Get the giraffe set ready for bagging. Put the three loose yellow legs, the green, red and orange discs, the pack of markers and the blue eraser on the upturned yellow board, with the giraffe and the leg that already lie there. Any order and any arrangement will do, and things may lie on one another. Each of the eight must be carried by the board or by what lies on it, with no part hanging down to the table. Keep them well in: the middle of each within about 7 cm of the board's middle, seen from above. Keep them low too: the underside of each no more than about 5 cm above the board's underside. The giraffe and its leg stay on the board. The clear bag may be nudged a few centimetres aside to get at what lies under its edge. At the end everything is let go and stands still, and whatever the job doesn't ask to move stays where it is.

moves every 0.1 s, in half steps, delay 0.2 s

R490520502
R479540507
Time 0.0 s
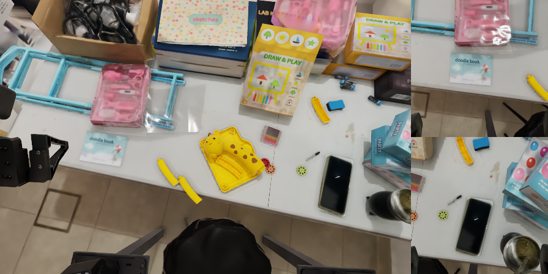C574 R603592264502588548600501494098 L427590273501588548600502495098

R459574510492500500460
R445590512484502500460
R439610511473506499471
R440622517465508499489
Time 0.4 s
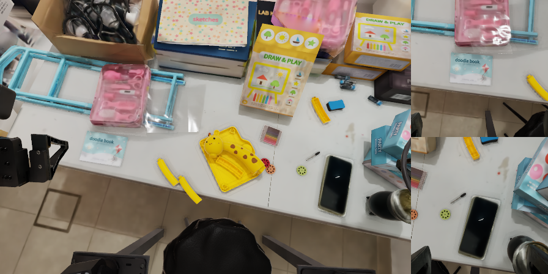C574 R598602267499590544600502497068 L427590273501588548600502495098

R441634521456510499495
R439636522454510497500
R439630522460510498500
R439626520464510497500
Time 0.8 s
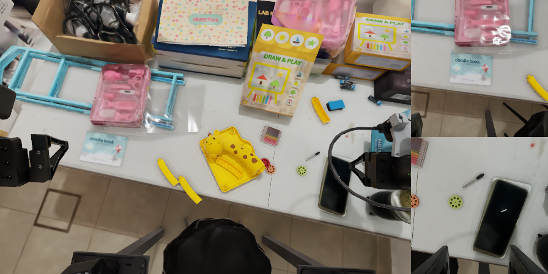C574 R587623269498597522600503498048 L427590273501588548600502495098

R452612514473508499500
R462604512481508499500
R479582505489506499500
R485566500496504499500
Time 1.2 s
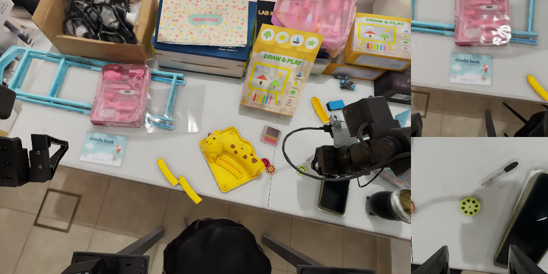C574 R577645273499600502600501496048 L427590273501588548600502495098

R491538498
R493518498
R494506501
R494504501
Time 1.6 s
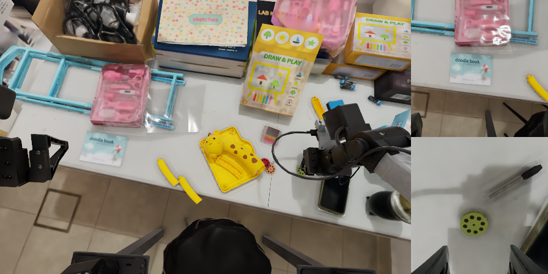C574 R576655273499600499600501495048 L427590273501588548600502495098

R494504501
R494504501
R496504501
R498504500
hold
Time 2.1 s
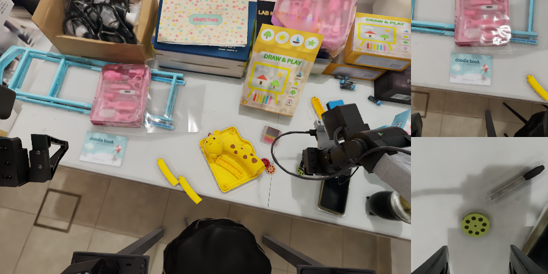C574 R575655273499600499600501495048 L427590273501588548600502495098

hold
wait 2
R498516499
R497534497
R498548492
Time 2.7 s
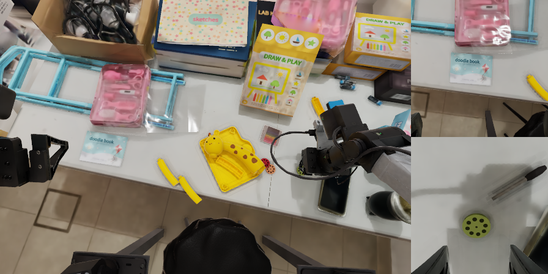C574 R575655273499600500600501494048 L427590273501588548600502495098

R499552490
R500544494
R501536496
R501520498
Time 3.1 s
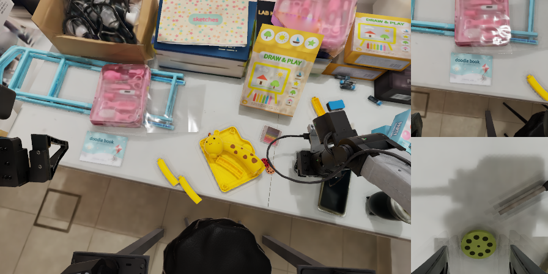C574 R574663273499600500600501494048 L427590273501588548600502495098

R501512498
R501512498
R501512498
R501512496
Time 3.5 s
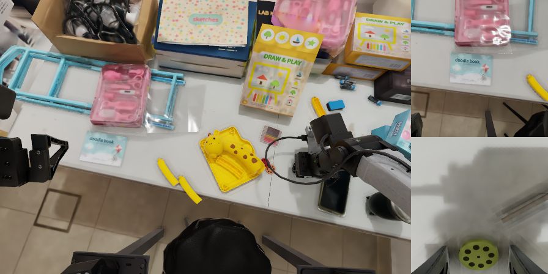C574 R574666273499600500600501494048 L427590273501588548600502495098

R501512496
R501512496
R501512496
R501512496498500500460
R501512496498500500460
R502512491496500501472
R500510492496500501472
R500510492496500501472
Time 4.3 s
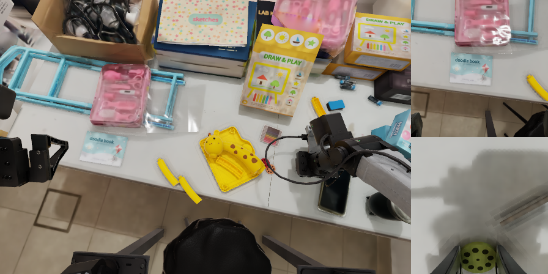C574 R575666273500600501600500494029 L427590273501588548600502495098

R499496502
R497482513
R495452520
R494422526
R481388538507502502490
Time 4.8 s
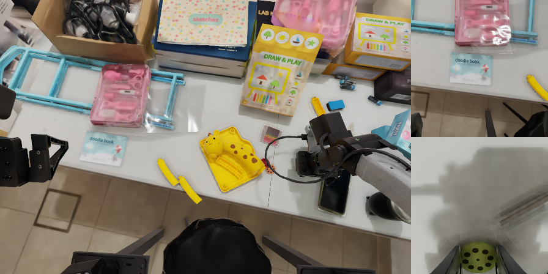C574 R575665273501600498600499494029 L427590273501588548600502495098

R471366540511506503490
R423388561516514504490
R383420575516522504490
R354458576511532503490
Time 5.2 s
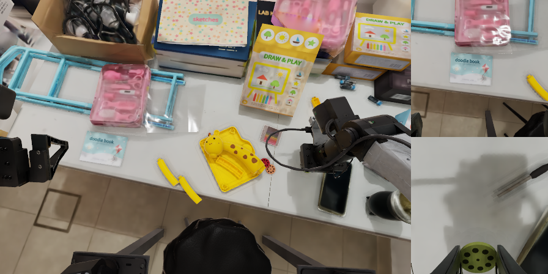C574 R572651275502600494600498493029 L427590273501588548600502495098

R352486569502540501490
R356490568502544501490
R357486571505546503490
R374494565507538504490
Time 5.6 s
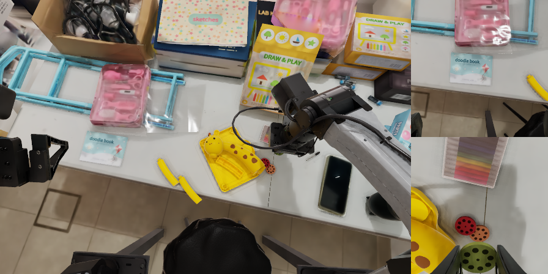C574 R548646286502600497599498483029 L427590273501588548600502495098

R391508557508532506490
R433524536505522505490
R466536521505516505490
R490518511503510503490
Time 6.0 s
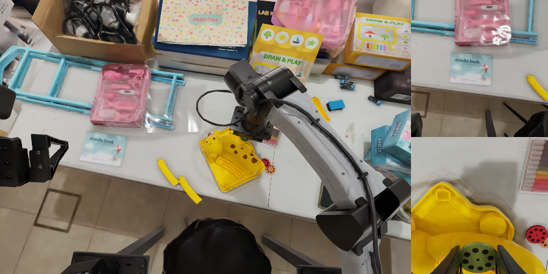C574 R528649295501600498595498469029 L427590273501588548600502495098

R500504502500506502490
R502492500
R502494500
R500492502
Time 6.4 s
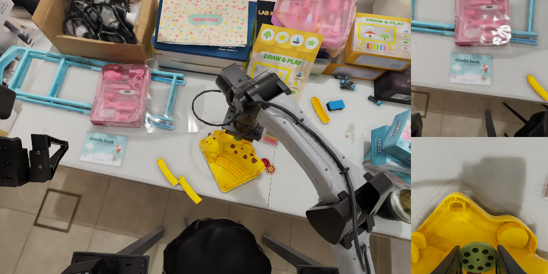C574 R525653297501600499593499464029 L427590273501588548600502495098

R500490502
R500490502
R500490502
R500490502
R501490504
R501490504
R500490502
R499490504
R500492502
R499492502
R499492502
R500492502
R499492502
R499492502
R499492502
R499492502
R498492500
R498494500
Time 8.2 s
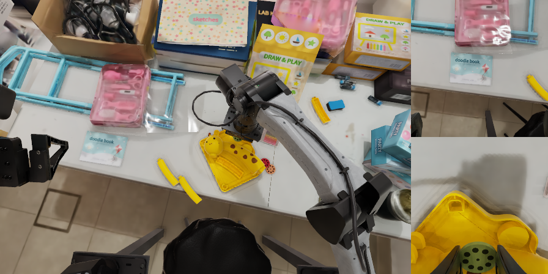C574 R525653297500600498593499464029 L427590273501588548600502495098

hold
hold
hold
R500514498
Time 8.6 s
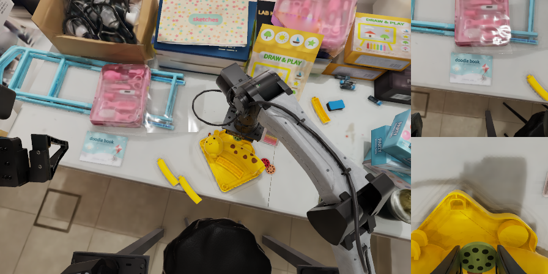C574 R525652297500600499593500464029 L427590273501588548600502495098

R499530496
R502544491
R508558483493500496490
R508558483492500494490
R508550483493500496490
